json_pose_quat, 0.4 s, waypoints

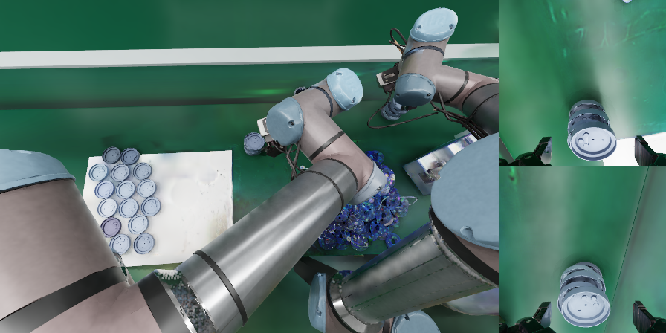R 656 -511 106, 4 -42 -91, 99 11 0, 88. L 508 -32 112, 9 41 -91, -98 21 0, 87. Camera 233 38 723, 28 -2 -96, -3 -100 1
{"right": {"position": [0.656, -0.511, 0.106], "rotation": [0.160, 0.652, 0.726, -0.147], "gripper": 0.088}, "left": {"position": [0.508, -0.032, 0.112], "rotation": [0.169, -0.614, 0.759, 0.134], "gripper": 0.087}}

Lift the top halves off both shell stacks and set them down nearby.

{"right": {"position": [0.651, -0.513, 0.103], "rotation": [0.163, 0.666, 0.711, -0.156]}, "left": {"position": [0.511, -0.031, 0.101], "rotation": [0.174, -0.620, 0.751, 0.144]}}
